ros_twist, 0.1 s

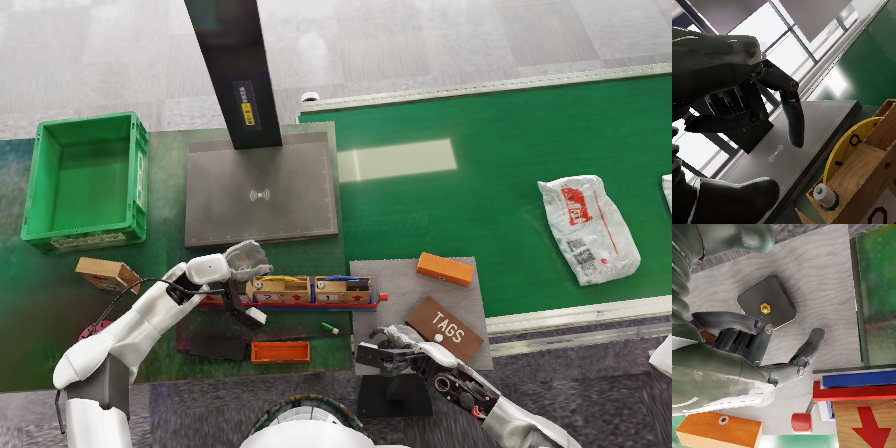R 301 -140 57, -30 45 -84, 94 29 -18, 73, tips 23 100 125, 22 185 122, 2 108 56, -15 114 66, -36 110 60. L 474 159 185, 22 6 -97, -35 93 -2, 24, tips 21 -115 121, 23 -148 125, 2 -109 60, -15 -115 69, -37 -114 64. Camera 73 -34 1300, 43 -1 -90, -3 -100 -1

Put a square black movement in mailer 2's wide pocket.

right_twist: {linear: {x: 0.032, y: -0.084, z: -0.017}, angular: {x: -0.46, y: -0.50, z: -0.01}}
right_gripper: {position: 0.074}
right_thumb: {thumb_x: 0.000, thumb_y: 0.000, thumb_z: 0.000}
right_index: {index_x: 0.000, index_y: 0.000, index_z: 0.000}
right_middle: {middle_x: 0.000, middle_y: 0.000, middle_z: 0.000}
right_ring: {ring_x: 0.000, ring_y: 0.000, ring_z: 0.000}
right_little: {little_x: 0.000, little_y: 0.000, little_z: 0.000}
left_twist: {linear: {x: 0.000, y: 0.000, z: 0.000}, angular: {x: 0.00, y: 0.00, z: 0.00}}
left_gripper: {position: 0.028}
left_thumb: {thumb_x: 0.000, thumb_y: 0.000, thumb_z: 0.000}
left_index: {index_x: 0.000, index_y: 0.000, index_z: 0.000}
left_middle: {middle_x: 0.000, middle_y: 0.000, middle_z: 0.000}
left_ring: {ring_x: 0.000, ring_y: 0.000, ring_z: 0.000}
left_little: {little_x: 0.000, little_y: 0.000, little_z: 0.000}
